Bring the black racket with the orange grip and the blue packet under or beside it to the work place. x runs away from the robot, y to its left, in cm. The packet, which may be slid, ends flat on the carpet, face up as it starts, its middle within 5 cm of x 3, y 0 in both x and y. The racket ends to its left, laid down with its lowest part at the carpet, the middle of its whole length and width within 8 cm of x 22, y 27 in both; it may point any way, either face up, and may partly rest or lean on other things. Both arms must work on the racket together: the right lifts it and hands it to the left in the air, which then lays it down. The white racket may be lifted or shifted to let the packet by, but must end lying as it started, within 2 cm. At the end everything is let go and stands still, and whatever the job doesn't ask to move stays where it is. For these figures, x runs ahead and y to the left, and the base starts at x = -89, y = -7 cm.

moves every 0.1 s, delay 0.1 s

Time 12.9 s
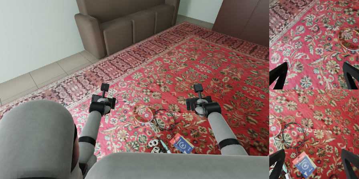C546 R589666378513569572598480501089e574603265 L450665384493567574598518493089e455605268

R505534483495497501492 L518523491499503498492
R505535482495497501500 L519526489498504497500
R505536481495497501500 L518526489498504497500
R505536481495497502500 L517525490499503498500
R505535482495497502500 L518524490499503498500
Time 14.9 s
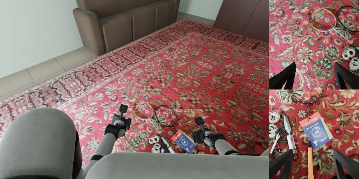C546 R594710347492586550597495523059e575600271 L480689365517571568596505471058e461608259

R505528485497498501500 L510521492
R504525488497499500500 L507518493499502499500
R503523489497498501500 L508514494
R503524488497498501500 L508514495500502499500
R505521488 L507515493
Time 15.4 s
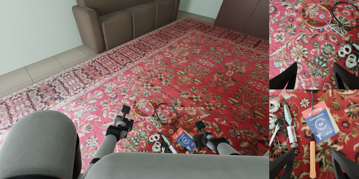C546 R597713341490588546596497526059e576600271 L484688362520572567595503469058e461609257

R493516492498499502500e496509505 L505511495499502499500e501511496
R487511501500498503500 L505509496
R497510497499499502495 L504507497
R499509496499499501495 L503505498
R501509495 L502506498
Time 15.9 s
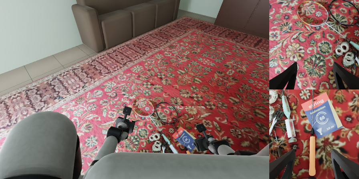C546 R596715338488589543596499528054e574600273 L486688360523572566594501467058e461610255

R502510494 L503507496
R502510495499499501500 L504507496499501499500
R501508495 L503506497
R501505496 L500505498
R501502498 L500503498
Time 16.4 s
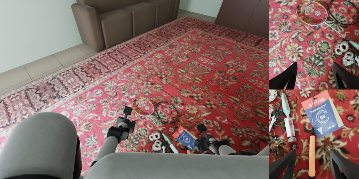C546 R597715338487589543596500529054e575600273 L487687360523572566594500467058e461609255

R501502498 L501502498
R502503497 L501502498
R501503497 L501502499
R498502499 L501502499
R495502499
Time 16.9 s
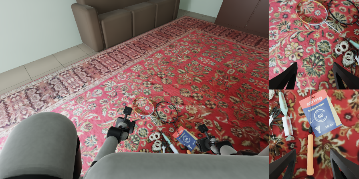C546 R598715337488590543596499529054e575600273 L487688360523572565594500466058e461610255

R498502499
R502501499
R504500500
hold
R503501500
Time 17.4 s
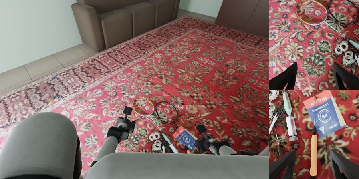C546 R596716337486590542596501529054e575600273 L487688359523572565594500466058e461610255

R502501500
hold
R497501501
hold
hold
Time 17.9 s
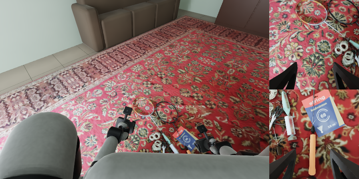C546 R597716336487590542596500529054e575600273 L487688359523572565594500466058e461610254

hold
R500509501496501499500 L502508500
R500517500493501497500 L505515499501501500500
R498527500489501495500 L508526499
R497524501492500498500 L505521499
R491526501492500499500e483526509 L506523501502501500500
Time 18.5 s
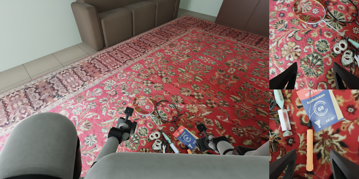C546 R598716336492594532596499528054e573598276 L489688358525572565594499465058e461609254

R495523502493500499500e489523510 L504517500
R498515507496500499500e491518509 L502512502
R494518505495500499500 L503520501
R496518504493500499500 L503518501
R495524501493500498500 L506524501501501501500
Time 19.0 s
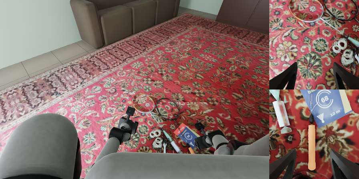C546 R597715336495598521596500527054e570597280 L492686357526572564593499463058e461610253

R499521505493500499500 L504517502
R498521501493500499500 L502515502
R497524498493499497500 L503523502502500501500
R497523501492500498500 L503521501
R495524499493500498500e492529506 L505523501
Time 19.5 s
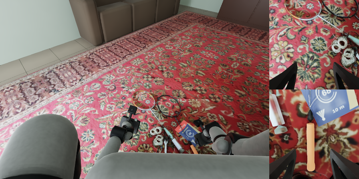C546 R597711336499600510596499528054e569595284 L495682357528571565592499461058e460610252

R497521503493501500500 L501516502
R499519504494501499500 L502518502501500501500
R501514506495501499500 L501511503
R499516503495500499500 L501516500
R498513503496500500500 L499510502
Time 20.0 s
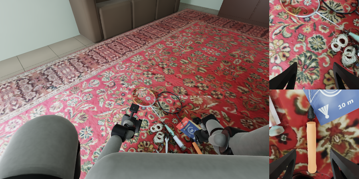C546 R598706337501600500596499527054e567592287 L497676357528570565592500461058e459610250

R497517500494500500500 L501513500501500500500
R497518498493500499500 L501513500
R497518501494500499500 L502515500
R497516503496500499500 L501515500
R499511503497500499500 L499511501
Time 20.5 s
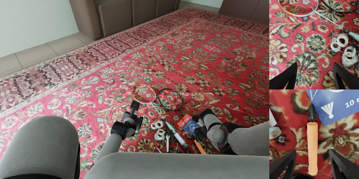C546 R597701338502600492596500527054e567590289 L498670357529570565592500460058e458609249

R498511499496501499500 L499509501
R497511498496501499500 L500507501501500501500
R497511500496500500500 L501509501
R497511499496500500500 L500510500
R499508499 L499507501
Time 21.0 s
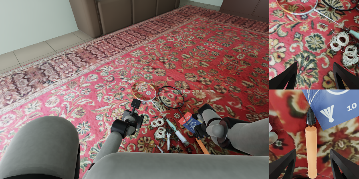C546 R597698338504599487597500526054e566588291 L499666357529570565591500459058e458609249

R499505499 L498504501
R498503498 L498501500
R498501498 L498500501
R497501499 L498500501
R498501499 L498500501
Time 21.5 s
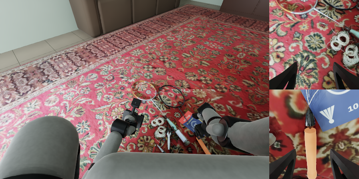C546 R597697338504599486597500526054e566588292 L499665357529570566591500459058e458610249

R498501500
hold
R499509500
R499517499
R499515498 L500502501
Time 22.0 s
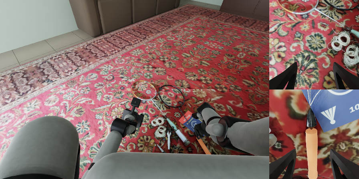C546 R596697338504599486597500526054e566587292 L499663357528570566592501460058e457609249

R499515498 L499506499
R500513500
R500514500
R500513500 L501498501
R500511500
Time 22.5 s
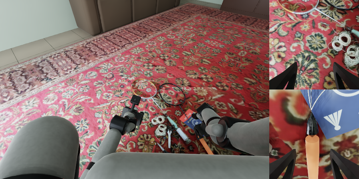C546 R596697337504599485597500526054e566588292 L499659357528570566592501460058e457609248

R500510499
R500510500 L500497500
R500511500 L500498500
R502508501
R502504500500500500460 L500502499
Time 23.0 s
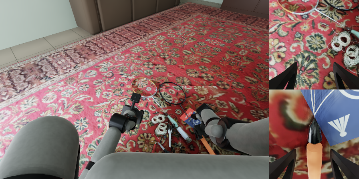C546 R595698337504599485596500526054e565588292 L499655357528570566592501460058e456609248

R501501501501499500460
R501500500501500500460
R502500500500500500475 L500498500
R502500500500500500476 L500498500
R502500500500500500476
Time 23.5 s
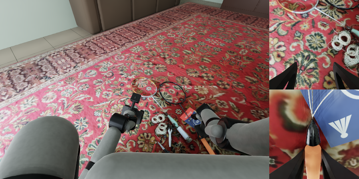C546 R595698337504599485596500526026e565588292 L499655357528570566592501460058e456609248

hold
hold
hold
hold
R502500501e501500500
R504499503e501504497
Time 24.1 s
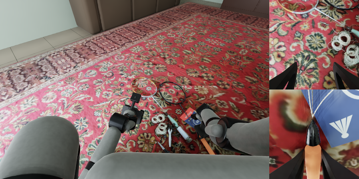C546 R595698337503599485596501526026e566589291 L499655357528570566592501460058e456609248

R507497504501499499490e500509492
R509495506e500514486
R511493502501500500490e500518481
R510491501502500500490e499520477
R508489499503500499490e499520475
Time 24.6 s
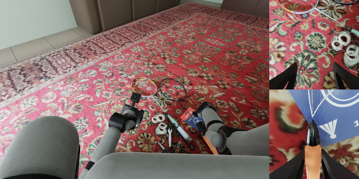C546 R599693341504599489596499529026e565594285 L499655357528570566592501460058e456609248

R503485497502501500490e498520473
R500481496503501501490e497519471
R498478495504501501490e497518470
R494477494504501502490e497516470
R491479490504502503490e497513472
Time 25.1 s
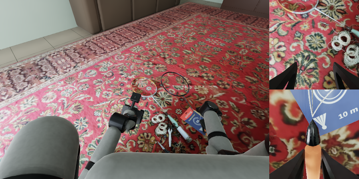C546 R599683341502600496596499529026e564603272 L499655357528570566592501460058e456609248

R491480490504502502490e497511474
R492481491503502502490e498508478
R493485493502501502490e498506484
R496490495e499503489
R498496497e499501494
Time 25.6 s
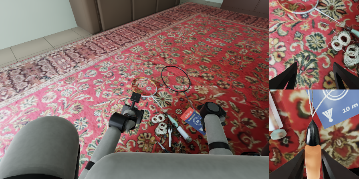C546 R595675338499600501596500528026e563608263 L499654357528570566592501460058e456609248

R499498498
R501498499
R500498499
R500498499
R501498499
R500498500
R491493504503504500490 L506501497
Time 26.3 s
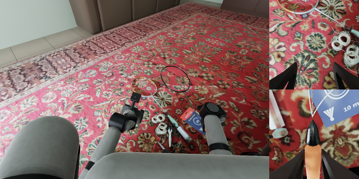C546 R595675337499600501596501528026e562608262 L499654357528570566592501460058e456609248

R483488509504508500490 L511502494
R472486516506510501490 L515504491500501500500
R467485519507510501490 L516506490
R469483520507510499490 L516507490501500499500
R469485520507511500490 L519508489
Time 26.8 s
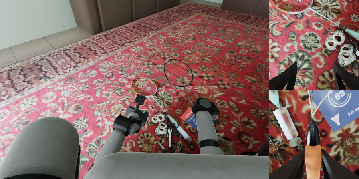C546 R584670343501600509599498511026e552607265 L506656353530568567591500458058e459610246

R468487520507512500490e454491515 L520509486
R468488519507512500490e449488516 L522508486e519503488
R464490519507512501490 L521508487500500500500e520503487
R464493518507512501490 L523509486500500499500
R467495517506510502490 L524508486
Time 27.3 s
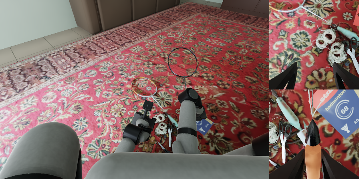C546 R570665352507598520599495489026e534602272 L516659347531568567591501458058e465611241

R466494518506511502490 L521508487500500499500
R480497511504507501490e479486507 L511504494e508500495
R473497513505507502490e479486506 L514506491e509500494
R485499507503505500490e487491503 L509503494e502499499
R480499509503506501490 L513504492500500500500
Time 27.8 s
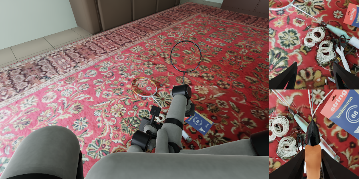C546 R559664357509596526597498474026e522596276 L524662342531567567591500458058e468611239

R488498508503503500490e491492504 L505503496e497499502
R479497511503504501490 L508505494
R487499506502503501490e500500500 L504501498e495499504
R486500506502503500490 L506502496500500500500
R485498508503504500490 L506502497
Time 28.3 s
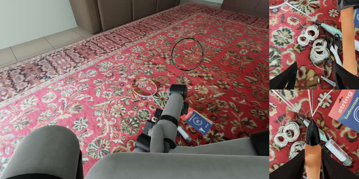C546 R554662361511595529595499467026e518593278 L527663340531567568591500458058e468611239

R488500506502503500490e501500499 L504503497e497499502
R488499507502502500490 L504503497
R490498506502503499490 L504501498501501500500
R490498506502502500490 L502502497
R492498505e502501500 L501502497e496499502
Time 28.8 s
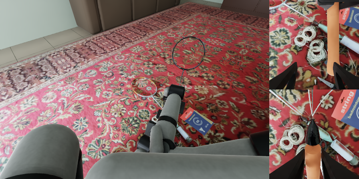C546 R550662363514594531592499461026e518593277 L530663339532566568591499458058e468611240

R494499504501501500490 L501503497
R493499504501502499490 L502503497
R491499506502502500490 L503502497
R490499505502502501490 L503502497
R493499504e501500500 L502501498e498499503
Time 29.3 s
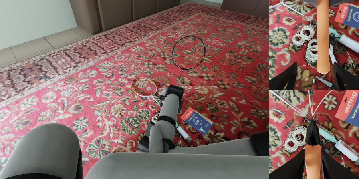C546 R547662365515593533591500459026e518593277 L531664338532566568590500457058e467611241

R493498505502502500490 L502502498
R495499503
R497499502
R497499502
R497498502
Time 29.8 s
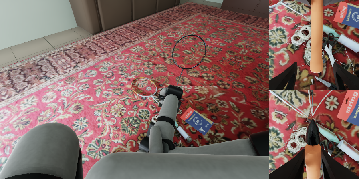C546 R546662365515593533590501457026e518593277 L532665337532566568590500457058e467611241

R498499502
R497498502
R498498502
R498499501
hold
hold
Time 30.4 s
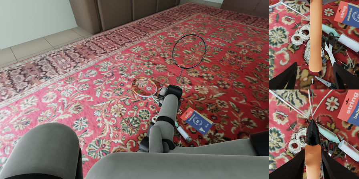C546 R546662366515593534590501457026e518593277 L531665337532566568590500457058e467611242

L502507504
L504516508
Re500499501 L503511507e503500510
L502507510
L502508510
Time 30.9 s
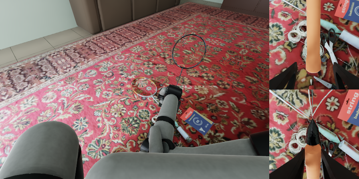C546 R546662366515593534590501457026e518593277 L533670339532566568590500457058e469611244

L503512508
L501509508
L502505507
L501502508
L501503506
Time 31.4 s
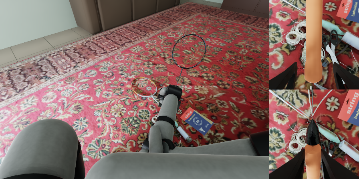C546 R546662366515593534590501457026e517593277 L534675341531567567591500458058e471611247

L501505506
L501505506
Re501499501 L501501505e501499506
L500500505
L499500505501499500460
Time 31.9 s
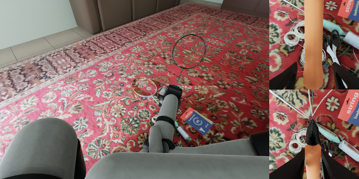C546 R546662366515593534590501457026e517593277 L535677343532566568590501457058e472611249

L500501501500499500460
L500499501500499499460
L500498502501500499474
L501497502501500499474
L501497502500500499474
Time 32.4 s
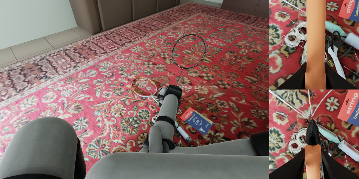C546 R546662366515593534590501457026e517593277 L534678343531566568591501458027e472611250

L500498501
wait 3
R500499500500500500525
R500499500499500500525
R500499500499500500523
R500500500500500500505 L502498500
L501498500
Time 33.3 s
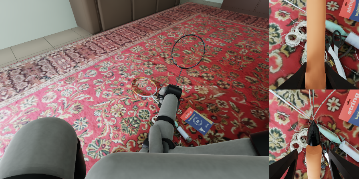C546 R545661366515593534590501457049e518593277 L534678343531566568591500458027e472611250

L501498501
L500498501
R501489500
R501479499
R506468499500497498500
R511464499499494498500
R512475498499494498500
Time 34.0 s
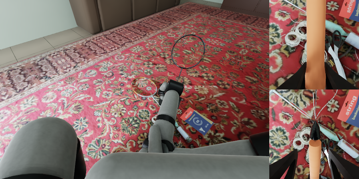C546 R545651366513593534592501461049e520595276 L534678343531566568591500458027e472611249

R518491498499490497500 L490499497499498501490
R522502496498484496500 L480499494497497501490
R529506494497484495500 L468499492496496502490
R525504496498486495500 L459504488495495503490e496501472
R519501500499488497500 L462503488495496503490e502501470
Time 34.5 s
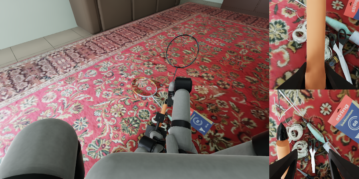C546 R554651363511594532598496480049e534602274 L526676342528569567592499462027e469611246

R518502499499488497494 L468503485494497501490
R520504497498487497494 L470500486494497501490
R519504496498487497500 L461499490495495502490e497499481
R521503497499488497500 L460501489495495502490e500499481
R519503497499488497500 L465502485494496501490
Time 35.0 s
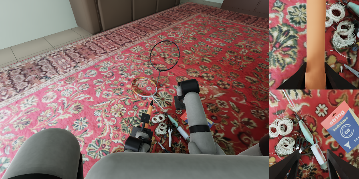C546 R563654362507595532600491504043e556604271 L506676338520576562596499471027e467611235

R520503498498487497500 L466500487494497502490
R519503499499487497500 L462500489494496502490
R520503500499487496500 L463499490495496502490e496498489
R518505497498487497500 L464499489495496502490e497498489
R518505497498487497495 L465501487494496501490
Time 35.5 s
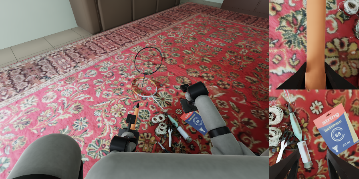C546 R570656360505595530596488523043e572602269 L490675334514581556597499477027e465611230

R521505497498487497495 L463500488494496502490
R520506496498487497500 L463499489495496502490
R520506496498488497500e523489495 L465500490495497501490
R520507496497487497500e521489495 L464503489495497501490
R519507496497487497500 L465504489495497502490
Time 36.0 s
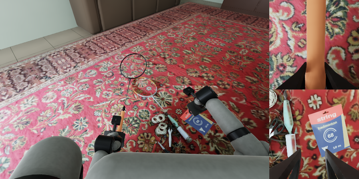C546 R579659359501596528587485547038e587595267 L470676329507587549599499486027e461610227

R520506495498488497500 L466505489495498501490
R520505496498488497500 L466507489495499501490
R516505496498489497500 L467507490496499502490
R513504496498492498500 L468511490496499501490
R509503498498494499500 L467514489495499500490e480494502
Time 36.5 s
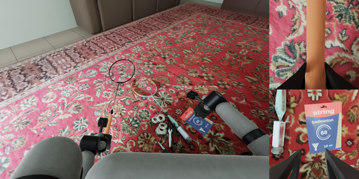C546 R587662357501597525577483561038e594591265 L455677326505590544599500489027e456608227

R507502498499496499500 L469513490495500501490e480494502
R504501498 L469510495497501502490
L467512495498501501490
L469511494498500502490
L473512494497500501490
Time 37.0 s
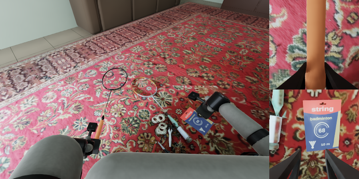C546 R589662357501597525574483565038e596589265 L438685320503593536600501490027e448606228

L478513496497501500490
L476512498
L483506499499500502490
L490507500499500501490
L493510500498500501490
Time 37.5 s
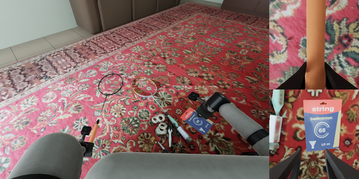C546 R589662356501597524574483565038e596589265 L432690319503594533599500490027e445605230

L494511501
L498509501
L497504502
L498504501499500500490
L499506502
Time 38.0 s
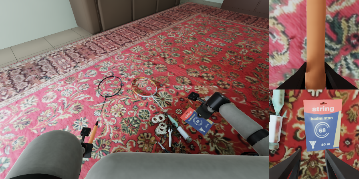C546 R589662356501597524574483565038e596589265 L430694319503595532600500490027e445605233

L499508501499501501490
L499508501499501501490
L499505501
L497501501
hold
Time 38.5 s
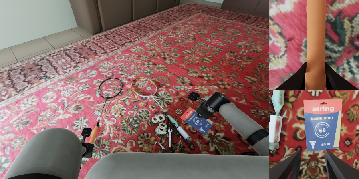C546 R589662356501597524574483565038e596590265 L430696319503595530599500490027e445606235

hold
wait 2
R500510501 L499501500500500500537
R500521501 L500501500500500500537
R501533500 L500500500500500500532
R499535501 L500499500500500500512
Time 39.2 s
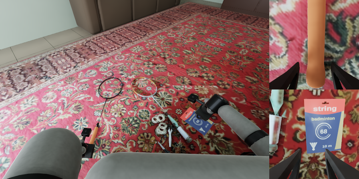C546 R589668356500597524573484566038e594591265 L430697319502595530599501490056e445606235

R499529502
R499528502 L500491500
R500531504 L500483500
R500527502500500499500 L500483500
R498522504 L497477501
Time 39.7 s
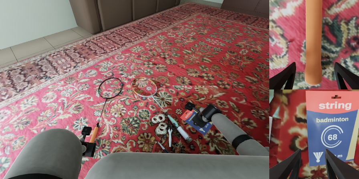C546 R590685355500597522574485566038e586595269 L431693320502595531599501489062e445606234

R499520507 L497469502501499499500
R499514506 L497473505
R498510503 L494479511503500500500
R499508505 L495479518505499499500
R501506505 L493480518505499500500
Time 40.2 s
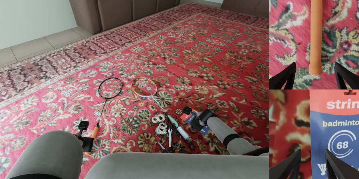C546 R590695356500597523573484566038e580596273 L429682324503594534600500491062e443605233

R499502504 L492478527508499500500
R498499504 L493481530509499499500
R500498504 L493484529509498499500
R501498503 L492483530509498499500
R501498503 L492484530509498499500
